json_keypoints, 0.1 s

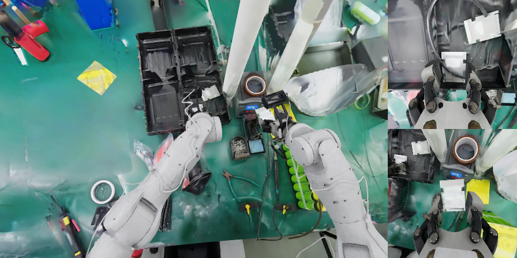R 555 -266 202, 57 22 -79, 35 -94 0, 56. L 605 -13 106, 52 8 -85, 15 -99 0, 55. Camera 315 -5 972, 25 0 -97, 1 -100 0
{"right": {"points": [486.4, -292.4, 296.5, 542.0, -230.8, 201.8, 568.8, -302.1, 201.8]}, "left": {"points": [542.0, -22.4, 207.4, 610.4, -49.5, 105.4, 599.1, 24.4, 105.6]}}

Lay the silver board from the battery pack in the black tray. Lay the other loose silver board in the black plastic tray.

{"right": {"points": [491.1, -288.9, 296.6, 554.0, -246.6, 201.9, 566.4, -280.2, 201.9]}, "left": {"points": [544.2, -23.4, 206.4, 610.4, -29.8, 105.0, 605.0, 3.7, 105.1]}}
